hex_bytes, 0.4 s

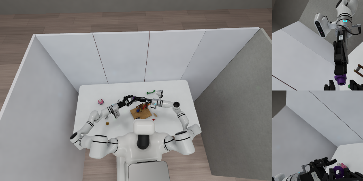R 11 1077 513, -94 18 28, 32 74 59, 25. L -22 1085 515, 83 9 54, 25 82 -52, 39. Camera 1356, 1 88 48, 100 -1 0

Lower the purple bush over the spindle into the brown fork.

8197CC7CA7636AE708FFF7F17F05CD7FC7FA81D5F5
